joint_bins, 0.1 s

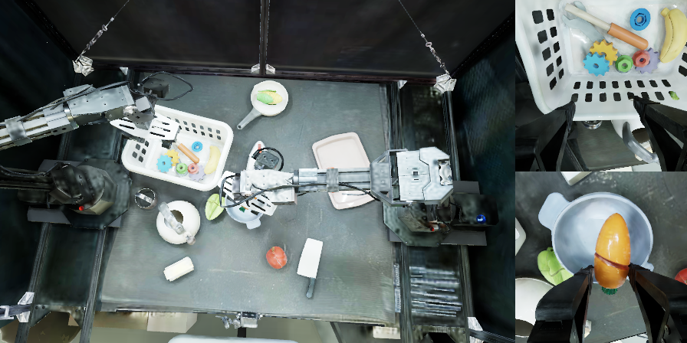R joints 1 27 -12 0 72 119, -17 23 93, 0 3 -100, -45 -89 -3, 33. L joints 29 -19 32 0 79 -51, 113 264 169, -1 2 -100, -19 -98 -2, 60. Camera -164 -11 962, 26 1 -97, 5 -100 0

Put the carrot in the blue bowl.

128 129 130 128 125 129 112 128 128 128 128 128 128 255
